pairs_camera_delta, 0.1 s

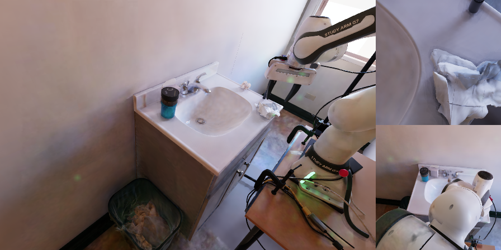R 418 -131 921, -14 75 65, 99 15 4, 80. Camera 575, 14 -74 -66

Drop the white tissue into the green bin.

position x=-9 y=+33 z=+40 rotation rx=-2.0 ry=+3.1 rz=+1.7
